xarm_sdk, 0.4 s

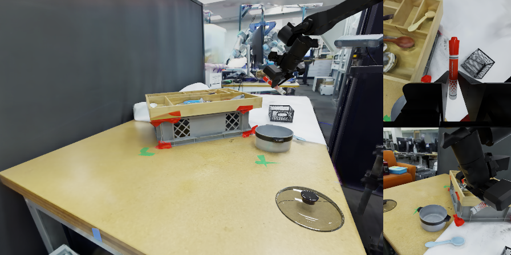R 467 -256 191, 49 -23 -84, -36 -93 4, 13. Camera 234 578 298, 61 -72 -34, -77 -63 -3
arm.set_servo_cartesian([467.3, -255.6, 190.9, 177.0, -33.0, -19.7])
arm.set_gripper_position(130)

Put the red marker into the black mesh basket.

arm.set_servo_cartesian([470.4, -371.0, 156.1, 179.3, -41.4, -43.7])
arm.set_gripper_position(0)
